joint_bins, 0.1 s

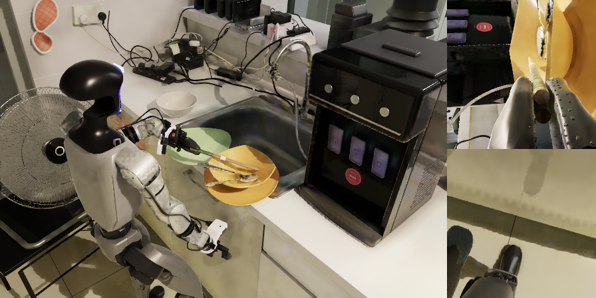R joints -17 -9 -6 79 -6 -4 4, 249 -186 -275, 56 -2 -83, 7 -99 7, 77. L joints -32 15 -15 12 37 -57 -41, 279 -63 90, 12 -97 -20, -11 19 -98, 8. Camera -443 -793 784, 63 54 -56, 65 -76 0

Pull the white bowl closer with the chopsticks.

128 128 128 128 128 128 128 253 128 128 128 128 128 128 128 0
